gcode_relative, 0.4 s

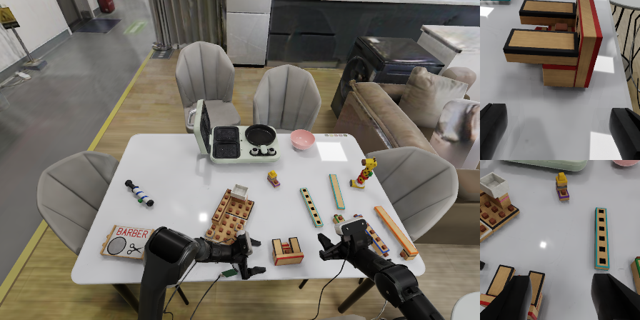R 237 -217 220, 78 23 -59, 28 -96 0, 43. L 253 -20 25, 9 -88 -47, -99 -10 0, 75. Camera -74 79 875, 69 -4 -73, -3 -100 2

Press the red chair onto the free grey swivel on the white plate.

T1 G91 G1 X-0.2 Y0.6 Z0.1 A0.2 B-0.1 C0.1 S43.7
T2 G91 G1 X-4.6 Y-7.1 Z-4.5 A-0.1 B0.8 C-0.8 S75.4
